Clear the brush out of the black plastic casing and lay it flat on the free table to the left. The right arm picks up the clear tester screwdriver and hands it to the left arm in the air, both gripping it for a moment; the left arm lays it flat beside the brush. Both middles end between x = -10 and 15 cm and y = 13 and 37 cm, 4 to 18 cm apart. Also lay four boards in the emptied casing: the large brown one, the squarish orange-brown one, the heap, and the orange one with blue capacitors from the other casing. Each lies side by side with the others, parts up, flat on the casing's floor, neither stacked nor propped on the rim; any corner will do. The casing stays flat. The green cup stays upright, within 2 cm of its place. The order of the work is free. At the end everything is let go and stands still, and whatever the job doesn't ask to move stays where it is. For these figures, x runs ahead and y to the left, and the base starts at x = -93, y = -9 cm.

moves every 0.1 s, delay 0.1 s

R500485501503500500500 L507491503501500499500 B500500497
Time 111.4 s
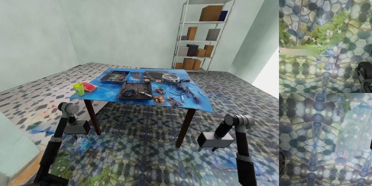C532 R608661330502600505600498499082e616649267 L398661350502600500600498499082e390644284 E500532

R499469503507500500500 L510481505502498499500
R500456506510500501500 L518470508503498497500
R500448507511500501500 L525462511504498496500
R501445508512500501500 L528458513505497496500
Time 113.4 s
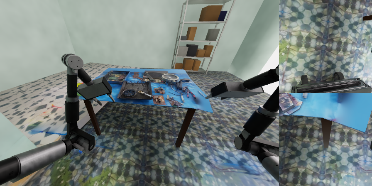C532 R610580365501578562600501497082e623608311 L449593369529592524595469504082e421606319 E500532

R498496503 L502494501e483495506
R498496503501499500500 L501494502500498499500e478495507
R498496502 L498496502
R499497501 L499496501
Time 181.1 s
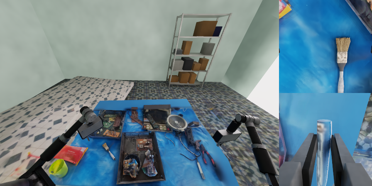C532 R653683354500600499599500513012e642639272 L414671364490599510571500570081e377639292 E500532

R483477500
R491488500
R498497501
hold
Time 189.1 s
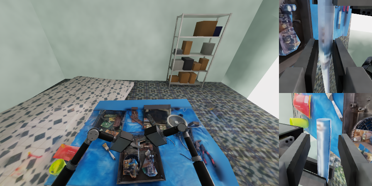C532 R499659345415553502553585499032e586654265 L501659335585553497553415500011e400657264 E500532

hold
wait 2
R507491500500500500507
R515482500500500500507
R523473501500500500515
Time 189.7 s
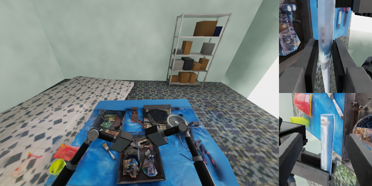C532 R502656344415553502553585499039e587654266 L501659335585553497553415500011e400657264 E500532

R528468501500500500513
R528467503501501500515
R528468502500501500512
R522475501500500500508
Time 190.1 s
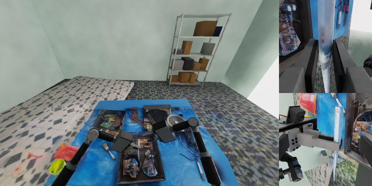C532 R512644343415553502553585498063e591652269 L501659335585553497553415500011e400657264 E500532

R515482502501500500506
R507491501
R502497501
hold
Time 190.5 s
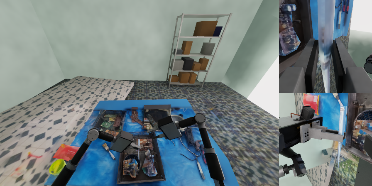C532 R518637344415553502553585499070e594651272 L501659335585553497553415500011e400657264 E500532

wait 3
L496505500499499502490e498500499
L483520500495497508490e492499501
L467536501491494516490e485498504
L450548503488490523490e479497506
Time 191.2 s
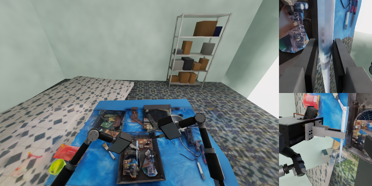C532 R518637344415553502553585499070e594651273 L496666335580560497560420507011e398657265 E500532

L434553503486486528490e475495507
L420551505487482531490e472494507
L411545506489478532490e471493507
L408535506491476532490e471492507
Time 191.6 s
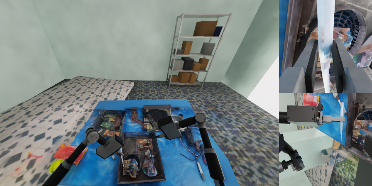C532 R518637344415553502553585499070e594651273 L465689337547588498582457538011e388655267 E500532

L413523504493477529490e474491507
L423512504497480525490e477492506
L442505503499484518490e483493504
L466502502500490511490e490496502
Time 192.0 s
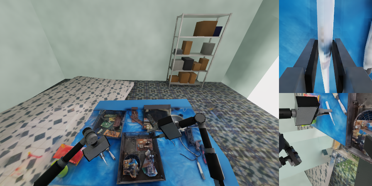C532 R518637344415553502553585499070e594651273 L430698339508600499575495566011e378652270 E500532

L488500501500497504490e496498502
L498499500
hold
hold
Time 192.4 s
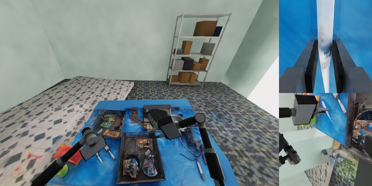C532 R518637344415553502553585499070e594651273 L424698340501600500571500571011e375651270 E500532

hold
L499504500
L499508500
L499509500
L500508500
L500507500
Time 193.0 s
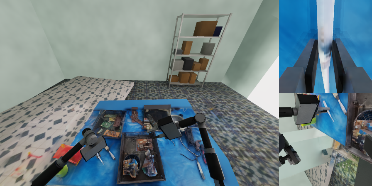C532 R518637344415553502553585499070e594651273 L424701341501600500571499571011e375651270 E500532

L500507499
L500506499
L500504500
L500503500
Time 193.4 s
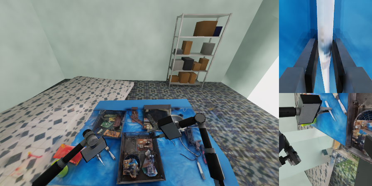C532 R518637344415553502553585499070e594651273 L424704341501600500571499571011e375651269 E500532

L500502500
L500501500499500500514
L500500500499500500514
L500500500500500500505
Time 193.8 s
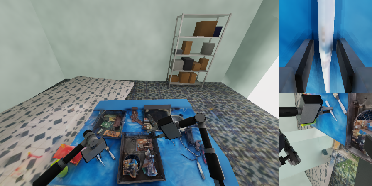C532 R518637344415553502553585499070e594651273 L423705340501600499571500571022e375651269 E500532

hold
hold
hold
L500483500
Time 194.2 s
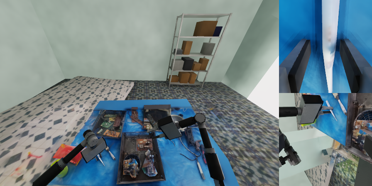C532 R518637344415553502553585499070e594651273 L423705340501600499571500571025e375651270 E500532

L500467501
L502458513501500500532
L502455522501500500532
L502463523501500500533
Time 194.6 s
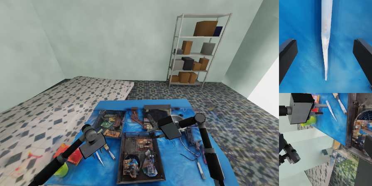C532 R520637343415553500553585500070e598651273 L426692339500600498570501572053e380649271 E500532

L503472522501500499525
L502485513500500500505
L500495504
hold
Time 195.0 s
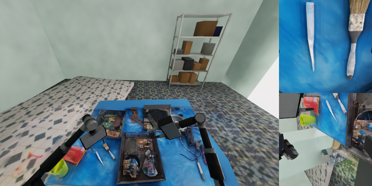C532 R520637343415553500553585500070e598651273 L426682346500600499570500572082e383645280 E500532

hold
hold
L501501504500498500500e501499501
L503503516501493500500e504496509
L504506529500487500500e508491517
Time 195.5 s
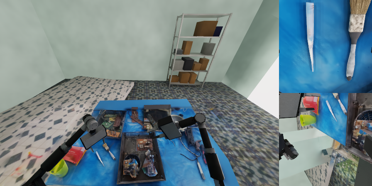C532 R520637343415553500553585500070e598651273 L427683349500600499566501575082e384644283 E500532

L505507540500481500500e512486526
L506506549501477500500e515482531
L506506553500475500500e518478534
L505505552500474500500e519475535
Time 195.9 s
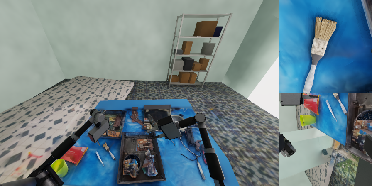C532 R520637343415553500553585500070e598651273 L429687366500600499542501591081e389639292 E500532

L504502548500475500500e517474532
L503501542500478500500e516474529
L502500535500481500500e514477524
L501499526500485500500e511482517
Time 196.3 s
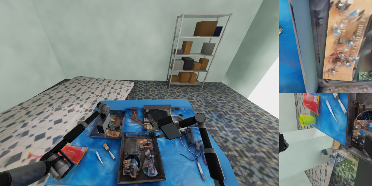C532 R520637343415553500553585500070e598651273 L431689385500600499507501600082e396629305 E500532

L501498515501491500500e507488510
L501498505e502496503
hold
hold
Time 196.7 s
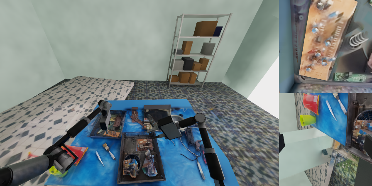C532 R520637343415553500553585500070e598651273 L431688391500600500495500600081e398624309 E500532

hold
hold
L503505501500500500481
L507509503499499500481
L506506501499499500494
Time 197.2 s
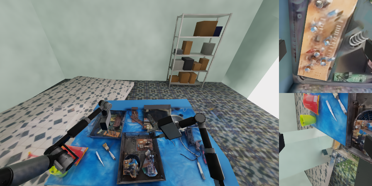C532 R520637343415553500553585500070e598651273 L432690391501600499495501600067e399624309 E500532

L505507501500500500479
L506510502500500500480
L504507501500500500493
L503507501500500500479
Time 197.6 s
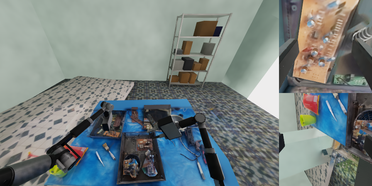C532 R518637344415553502553585499070e594651273 L433693395501600499496501600046e399624313 E500532

L504510501500499500480
L503511500500499500493
L501512500
L500512500
